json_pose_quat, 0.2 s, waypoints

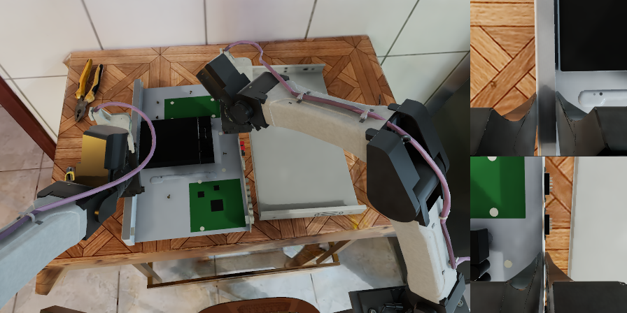R 426 -3 54, 60 -2 -80, 1 -100 3, 3. L 309 235 54, 69 -3 -73, -1 -100 3, 17. Camera -15 72 704, 48 -9 -87, -10 -99 4
{"right": {"position": [0.426, -0.003, 0.054], "rotation": [0.015, 0.949, 0.010, 0.314], "gripper": 0.003}, "left": {"position": [0.309, 0.235, 0.054], "rotation": [0.018, 0.929, 0.002, 0.370], "gripper": 0.017}}

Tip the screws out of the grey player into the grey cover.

{"right": {"position": [0.441, -0.004, 0.083], "rotation": [0.012, 0.937, -0.001, 0.349], "gripper": 0.000}, "left": {"position": [0.326, 0.235, 0.081], "rotation": [0.011, 0.912, -0.004, 0.411], "gripper": 0.000}}
